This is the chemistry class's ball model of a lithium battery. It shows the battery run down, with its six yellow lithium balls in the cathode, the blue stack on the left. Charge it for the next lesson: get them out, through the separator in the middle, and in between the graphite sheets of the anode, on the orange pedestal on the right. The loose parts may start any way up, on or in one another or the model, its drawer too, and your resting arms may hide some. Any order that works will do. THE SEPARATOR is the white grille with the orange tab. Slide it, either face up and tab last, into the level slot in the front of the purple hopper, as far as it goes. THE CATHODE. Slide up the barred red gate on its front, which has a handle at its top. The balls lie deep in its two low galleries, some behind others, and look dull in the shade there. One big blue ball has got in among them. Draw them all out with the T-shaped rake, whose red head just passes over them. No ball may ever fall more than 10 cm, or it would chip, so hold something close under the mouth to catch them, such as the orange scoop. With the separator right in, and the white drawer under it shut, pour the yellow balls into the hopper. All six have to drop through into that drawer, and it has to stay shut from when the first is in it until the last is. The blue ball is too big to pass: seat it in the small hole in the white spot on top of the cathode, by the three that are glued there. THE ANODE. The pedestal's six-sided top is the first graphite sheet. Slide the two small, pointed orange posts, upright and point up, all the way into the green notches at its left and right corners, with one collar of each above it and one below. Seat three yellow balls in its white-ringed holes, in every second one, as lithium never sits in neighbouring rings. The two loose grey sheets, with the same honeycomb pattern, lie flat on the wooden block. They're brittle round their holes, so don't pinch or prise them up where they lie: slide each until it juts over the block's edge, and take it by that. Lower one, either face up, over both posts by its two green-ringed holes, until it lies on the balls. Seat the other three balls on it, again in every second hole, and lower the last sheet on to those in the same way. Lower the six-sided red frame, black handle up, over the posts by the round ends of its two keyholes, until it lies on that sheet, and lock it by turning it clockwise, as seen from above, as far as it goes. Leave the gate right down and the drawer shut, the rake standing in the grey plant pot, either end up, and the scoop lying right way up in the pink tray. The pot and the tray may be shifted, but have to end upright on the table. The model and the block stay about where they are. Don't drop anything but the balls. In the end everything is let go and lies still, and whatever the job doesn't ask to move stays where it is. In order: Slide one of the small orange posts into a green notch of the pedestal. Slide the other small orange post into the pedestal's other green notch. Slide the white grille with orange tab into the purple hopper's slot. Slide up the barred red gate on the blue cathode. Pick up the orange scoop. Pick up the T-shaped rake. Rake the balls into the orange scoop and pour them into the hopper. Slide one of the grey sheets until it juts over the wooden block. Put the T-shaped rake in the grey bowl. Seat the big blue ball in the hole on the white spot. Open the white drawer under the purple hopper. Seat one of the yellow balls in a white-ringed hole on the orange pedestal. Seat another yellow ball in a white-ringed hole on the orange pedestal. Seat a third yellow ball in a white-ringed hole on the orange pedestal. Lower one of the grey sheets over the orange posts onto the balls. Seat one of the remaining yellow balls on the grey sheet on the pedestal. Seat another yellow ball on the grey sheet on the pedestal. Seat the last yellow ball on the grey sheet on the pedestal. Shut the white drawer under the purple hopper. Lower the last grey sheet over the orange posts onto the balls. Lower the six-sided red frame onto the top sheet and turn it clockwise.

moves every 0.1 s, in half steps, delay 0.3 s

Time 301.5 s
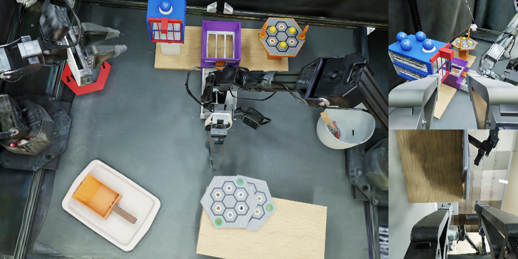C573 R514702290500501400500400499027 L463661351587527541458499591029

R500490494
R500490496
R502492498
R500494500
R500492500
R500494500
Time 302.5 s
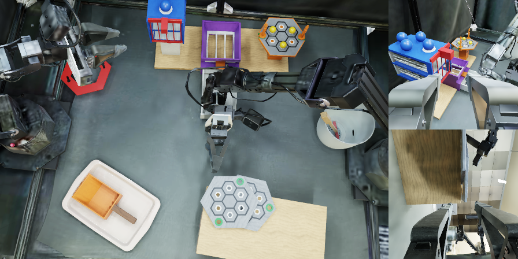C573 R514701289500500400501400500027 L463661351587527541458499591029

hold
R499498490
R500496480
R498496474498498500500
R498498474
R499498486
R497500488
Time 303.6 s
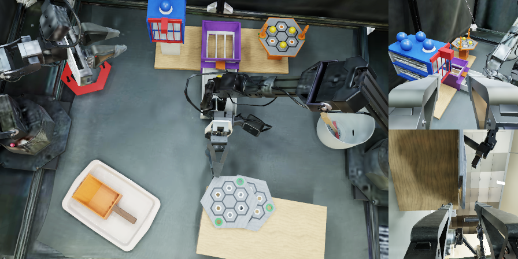C573 R514700285501499400501400501027 L463661351587527541458499591029

R498502494
hold
hold
hold
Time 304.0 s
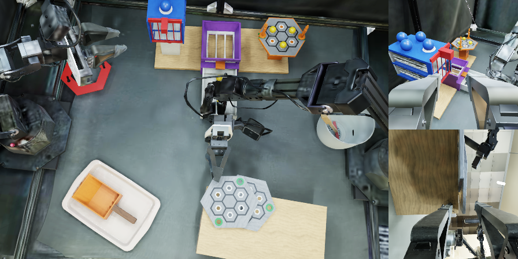C573 R514700282501499400501400501027 L463661351587527541458499591029

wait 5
R500500498500500500473
R500500500500500500473
R500500500500500500486
hold
hold
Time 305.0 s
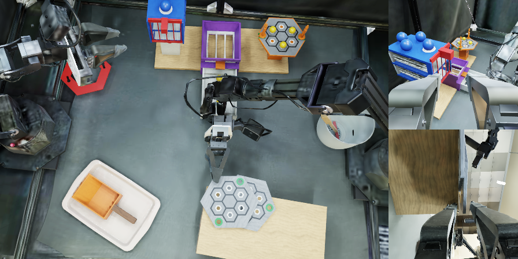C573 R514700282501499400501400501009 L463661351587527541458499591029

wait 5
R502478502
R500456502
R510434519500506498497
R521426536500512498497
R536422565500522498497
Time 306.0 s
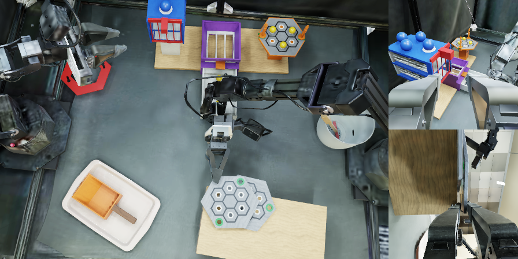C573 R514699282501499400501400501004 L463661351587527541458499591029

R546424591500532498497
R550428594500534500497
R547436586502532500497
R536454565514528503497
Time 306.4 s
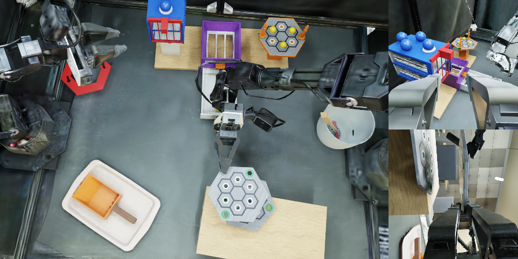C573 R520684289491499400502400500004 L463661351587527541458499591029

R528466548524524504497
R521476540535522505497
R522480542539524505497
R515486537541522507497
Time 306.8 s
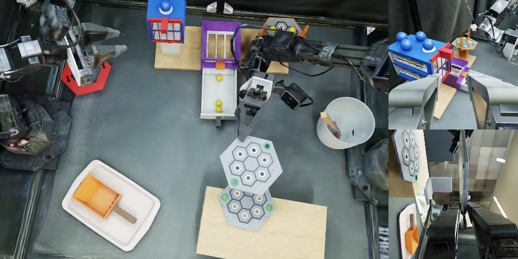C573 R526674301475504403505400495004 L463661351587527541458499591029

R513492533541520507497
R508496527541516507497
R508498525543516506497
R508500527543516506497
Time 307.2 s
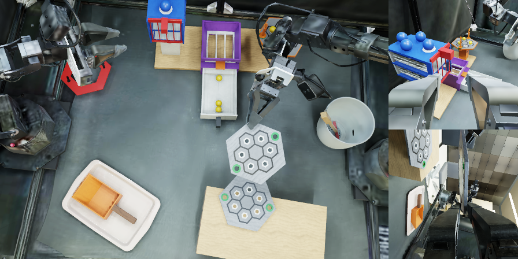C573 R530670306463524410508405471004 L463661351587527541458499591029

R508498529543516506497
R506500530543516506497
R506498530543516506497
R507500532543514506497
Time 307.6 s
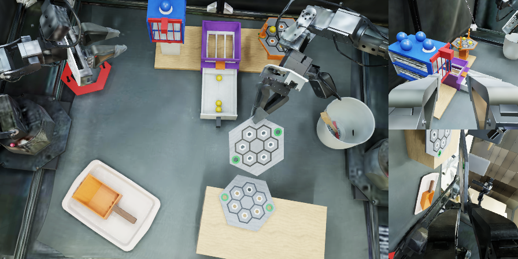C573 R532667309453546424510418444004 L463661351587527541458499591029

R507500532543514508497
R507502532543512508497
R506500530543512508497
R506502530543512508497
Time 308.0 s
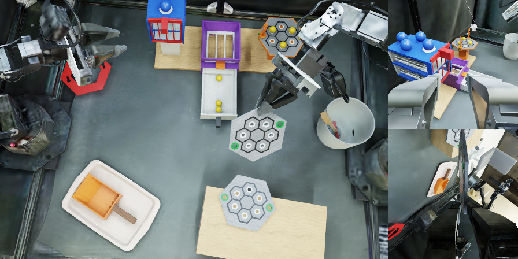C573 R534665314444560443508436424004 L463661351587527541458499591029

R507502532543512508497
R507504532543510508497
R505504534543510508497
R507504536543510506497
